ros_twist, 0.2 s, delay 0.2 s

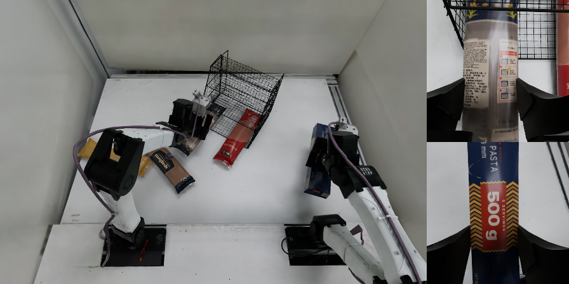R 227 -328 139, 66 -26 -70, -36 -93 1, 63. L 426 96 55, 66 -42 -62, -53 -85 0, 69. Camera -109 45 854, 50 0 -87, -1 -100 0

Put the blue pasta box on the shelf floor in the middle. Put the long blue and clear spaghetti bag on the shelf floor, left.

right_twist: {linear: {x: 0.000, y: 0.000, z: 0.000}, angular: {x: 0.00, y: 0.00, z: 0.00}}
right_gripper: {position: 0.023}
left_twist: {linear: {x: 0.064, y: -0.038, z: -0.026}, angular: {x: -0.03, y: -0.03, z: 0.01}}
left_gripper: {position: 0.028}
